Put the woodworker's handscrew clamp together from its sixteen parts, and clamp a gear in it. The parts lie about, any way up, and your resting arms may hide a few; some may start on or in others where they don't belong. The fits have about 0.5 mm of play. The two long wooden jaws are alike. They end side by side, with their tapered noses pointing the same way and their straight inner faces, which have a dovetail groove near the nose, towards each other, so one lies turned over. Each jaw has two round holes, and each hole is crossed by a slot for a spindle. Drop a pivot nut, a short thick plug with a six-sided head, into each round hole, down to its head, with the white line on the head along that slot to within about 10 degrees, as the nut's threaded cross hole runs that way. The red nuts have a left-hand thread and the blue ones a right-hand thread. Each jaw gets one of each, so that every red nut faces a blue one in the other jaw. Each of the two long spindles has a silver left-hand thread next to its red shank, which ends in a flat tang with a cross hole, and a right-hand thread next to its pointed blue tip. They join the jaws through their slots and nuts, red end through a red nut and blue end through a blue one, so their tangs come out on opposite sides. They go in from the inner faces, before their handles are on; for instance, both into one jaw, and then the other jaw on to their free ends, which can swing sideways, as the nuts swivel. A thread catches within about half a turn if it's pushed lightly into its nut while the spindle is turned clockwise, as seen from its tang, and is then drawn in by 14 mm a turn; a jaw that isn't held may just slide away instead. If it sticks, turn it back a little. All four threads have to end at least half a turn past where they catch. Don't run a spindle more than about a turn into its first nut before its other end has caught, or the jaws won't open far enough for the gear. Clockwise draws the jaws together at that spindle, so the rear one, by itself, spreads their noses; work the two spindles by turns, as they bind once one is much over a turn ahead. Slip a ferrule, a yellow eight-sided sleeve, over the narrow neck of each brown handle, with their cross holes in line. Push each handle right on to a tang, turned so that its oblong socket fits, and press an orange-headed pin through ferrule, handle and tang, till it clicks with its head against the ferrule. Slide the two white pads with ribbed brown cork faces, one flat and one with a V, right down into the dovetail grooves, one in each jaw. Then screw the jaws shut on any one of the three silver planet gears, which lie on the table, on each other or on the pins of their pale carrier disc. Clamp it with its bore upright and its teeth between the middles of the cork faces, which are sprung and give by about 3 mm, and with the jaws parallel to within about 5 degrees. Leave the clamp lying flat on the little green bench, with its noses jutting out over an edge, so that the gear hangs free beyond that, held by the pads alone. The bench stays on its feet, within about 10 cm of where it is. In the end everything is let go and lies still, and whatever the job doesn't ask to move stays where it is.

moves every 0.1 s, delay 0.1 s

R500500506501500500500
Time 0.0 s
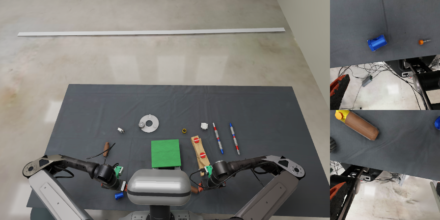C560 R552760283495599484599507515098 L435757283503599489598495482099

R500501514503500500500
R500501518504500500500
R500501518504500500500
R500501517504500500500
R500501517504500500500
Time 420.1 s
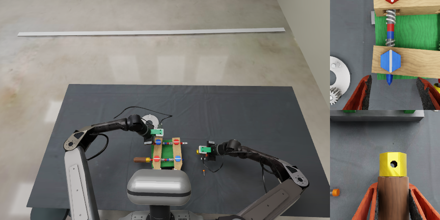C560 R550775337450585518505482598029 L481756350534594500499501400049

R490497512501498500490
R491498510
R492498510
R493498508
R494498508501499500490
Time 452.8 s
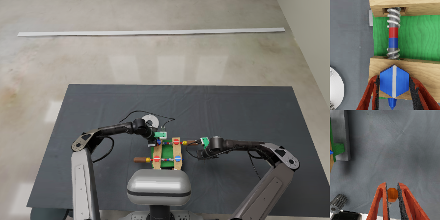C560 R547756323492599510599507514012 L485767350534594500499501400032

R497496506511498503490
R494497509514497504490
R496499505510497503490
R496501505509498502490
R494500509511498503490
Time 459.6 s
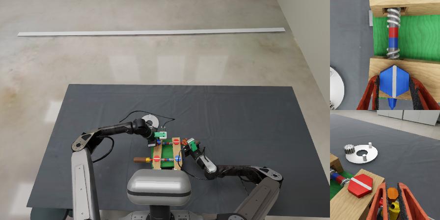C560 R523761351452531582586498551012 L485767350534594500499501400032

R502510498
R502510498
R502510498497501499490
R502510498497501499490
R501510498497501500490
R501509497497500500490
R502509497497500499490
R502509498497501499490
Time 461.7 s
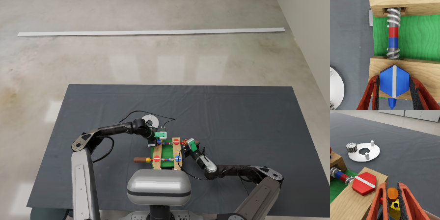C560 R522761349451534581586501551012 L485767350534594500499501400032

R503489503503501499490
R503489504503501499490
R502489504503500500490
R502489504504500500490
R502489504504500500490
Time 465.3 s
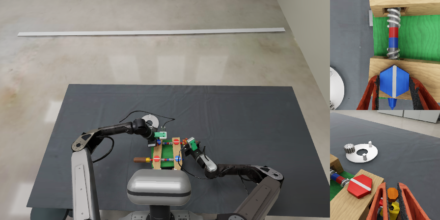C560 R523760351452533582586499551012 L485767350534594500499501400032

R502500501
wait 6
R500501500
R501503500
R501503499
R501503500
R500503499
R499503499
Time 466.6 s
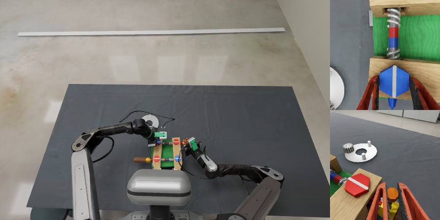C560 R524761351453533582586499550012 L485767350534594500499501400032

R498502499
R497502500
R498502500
R498503500
R497503499
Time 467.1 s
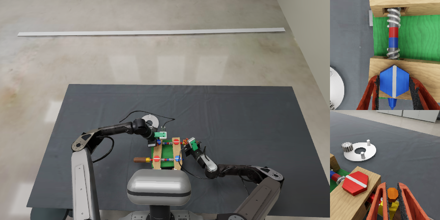C560 R524762351453533582587499550012 L485767350534594500499501400032

R497503499
R497503499
R497502499
R497503499
R497502499
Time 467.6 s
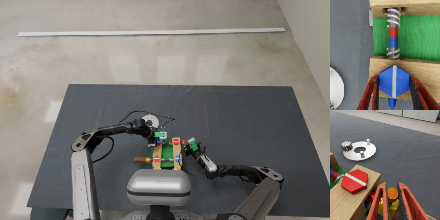C560 R524763351453533582587499550012 L485767350534594500499501400032

R497502499
R497501499
R497500499
R497500499
R497500499
R498500499
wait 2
R499503500
R499505500
R499506499
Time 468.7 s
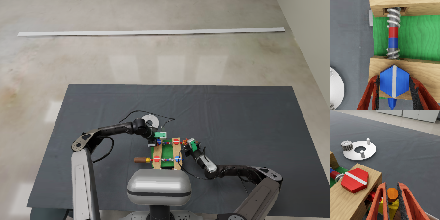C560 R524764351453533582587499550012 L485767350534594500499501400032

R499506499
R499507499
R499508499
R499507499
R499506499
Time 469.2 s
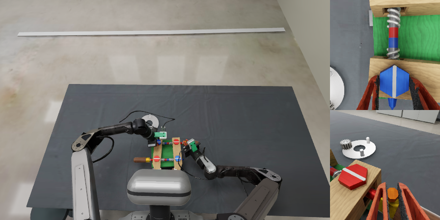C560 R524766351453532582587498550012 L485767350534594500499501400032

R499506499
R499505499
R499505499
R499505499
R499504499
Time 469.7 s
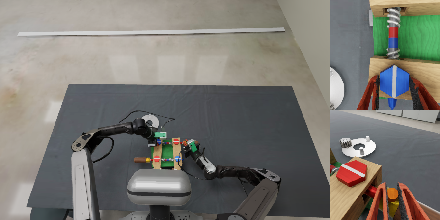C560 R524768351453532582587498550012 L485767350534594500499501400032

R499504499
R499505499
R499506499
R499506499
R499507499
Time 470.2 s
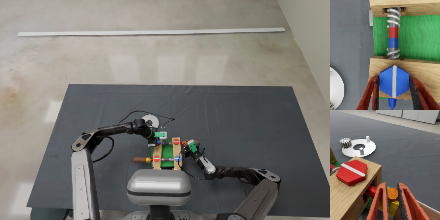C560 R524768351453531583587498550012 L485767350534594500499501400032

R499508499
R499509499
R499510499
R499510499
R500510499
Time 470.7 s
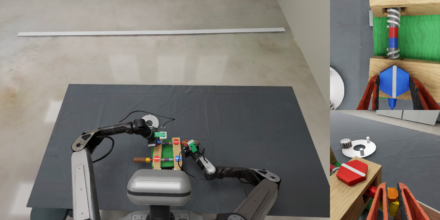C560 R523768351453530583586497550012 L485767350534594500499501400032

R500510499497500500490
R500510499497500500490
R500510499497500500490
R500510499497500500490
R500510498497500499490
R500510498497501499490
R500510498497501500490
R499510498496500500490
R499510498496500500490
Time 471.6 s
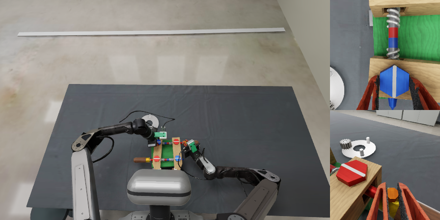C560 R523768352453530583586497550012 L485767350534594500499501400032

R500509498497500500490
R500510498497500500490
R500510498497500500490
R501506498497500500490
R501503498497500500490
R501501498497500500490
R501499498
R502500498498500499514
R502500499499500499510
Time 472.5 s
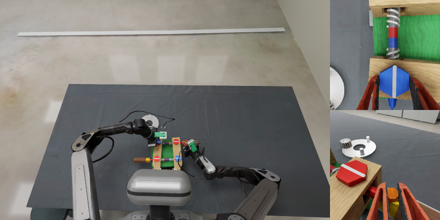C560 R523768352453532582586499550013 L485767350534594500499501400032

R502500499499500500507
R502499500
R503499500
R502499500
R505496496
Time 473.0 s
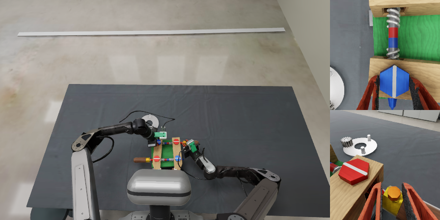C560 R523768351453533582586499551022 L485767350534594500499501400032

R507492492
R508490491
R507494495
R507493496
R508491494
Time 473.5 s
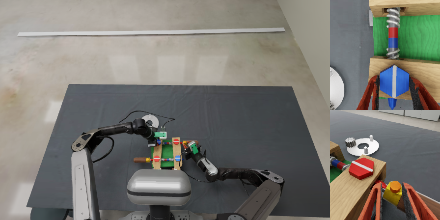C560 R524765347452533581586500551022 L485767350534594500499501400032

R508491494
R506495498
R504498501
R502499501
R502499501
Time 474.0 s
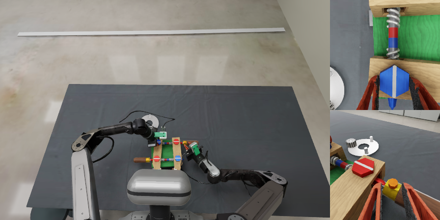C560 R526763345452533581586500551022 L485767350534594500499501400032

R502499501
hold
hold
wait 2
R499499494500500499540 L500501499500500500518
R498498488500499499540 L500501499500500500518
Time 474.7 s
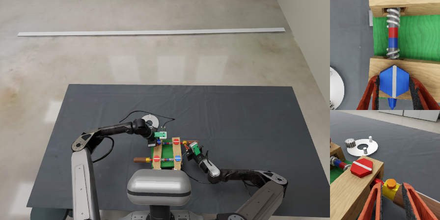C560 R526763345453533582586499551029 L485767350534594501499501400033

R497497484499497499532 L500500499500500500515
R498499484498497499513 L501498497
R499499487 L501498498
R499499487499499499500 L500498499
R498499485499498498500 L500498500
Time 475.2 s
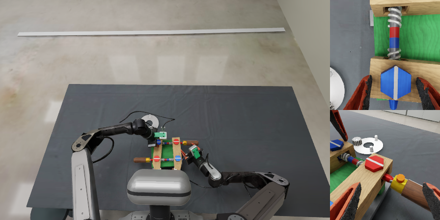C560 R525760339450534580584498554068 L485768351534594501499501400048

R498499484498498498500 L500498501
R498499486498498499500 L500498501
R498499487498498499500 L500498501
R498500488 L500498501
R498500489499498499500
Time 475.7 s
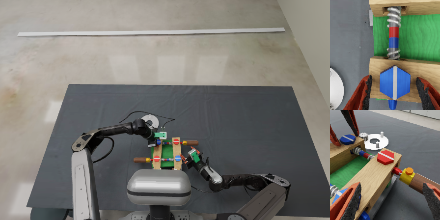C560 R524759333449537577583496556068 L485768351534594501500501400048

R498500489
R499500490
R499500492499499499500
R499500493499498499500 L499497501
R499500494 L498495501
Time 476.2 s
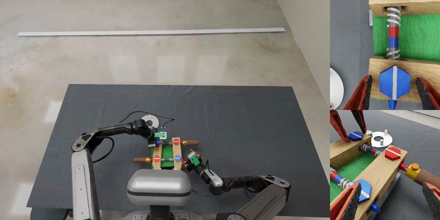C560 R523758328448539576581496558068 L485768350534594501500501400048

R499500494499498499500 L497494501
R498501494 L496495501
R499500495499498499500 L497495500
R499500496 L496495500
R499500496 L496496501
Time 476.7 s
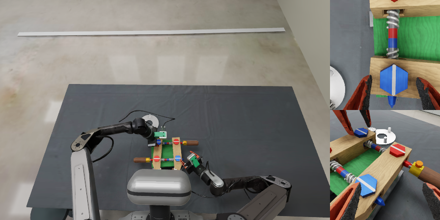C560 R523758326446541574579495561068 L485766350534594501499501400048

R499500496499499500500 L496497501
R499500496 L496497500
R499500497500499499500 L496497500
R499500497 L497497501
R499500497 L497497501
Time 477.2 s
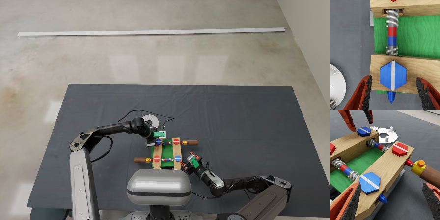C560 R523758325446542573578494562068 L484764350534594501499501400048

R499501497499499500500 L496497501
R499501497 L496497500
R499500497499499500500 L496497501
R499500497 L497497501
R499500497500498499500 L497497501
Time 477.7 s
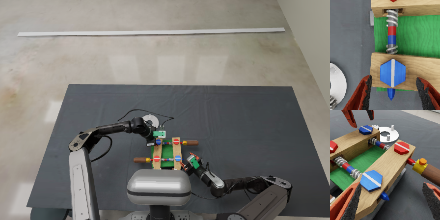C560 R522758324445543572578495562068 L484763350534594501499501400048

R499500497 L497497500
R499500497 L496497500
R499500498 L497498501
L497499501
L498499501
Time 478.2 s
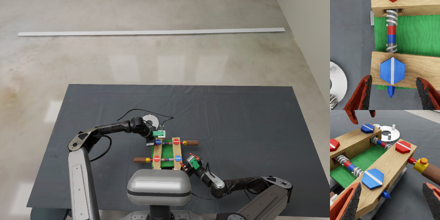C560 R522758323445543571577494563068 L483762350534594501499501400048

L498499501
L498499501
L498499501
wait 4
R499500495498497498500 L496497498499500500500
R498500491497494496500 L492493495498499500500
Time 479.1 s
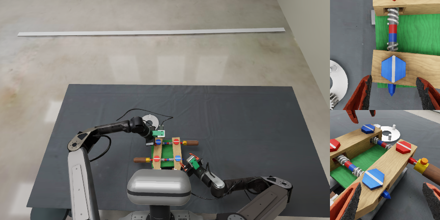C560 R522758322444544570576494564068 L483762350534594500500501400048

R498498490498493496500 L488491496498498500500
R499498491498493495500 L487490496498498500500
R499498494498496497500 L491494498
R499498493498495496500 L493498498497497500500
R498500488497491494500 L493501496494496500500
